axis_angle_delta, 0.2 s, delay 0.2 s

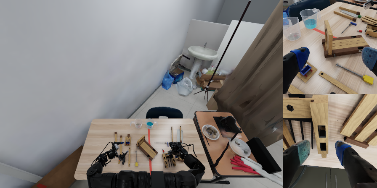R 252 -213 49, -13 -4 -99, 23 -97 1, 37. L 280 217 185, 56 -80 -20, -82 -57 1, 79. Camera -109 75 1221, 70 2 -71, 3 -100 1

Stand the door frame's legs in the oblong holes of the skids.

right position: 0.0 0.1 -1.5; rotation: 0.75 -0.29 0.60 0.3; gripper: 3.8
left position: 0.0 0.0 0.0; gripper: 8.0
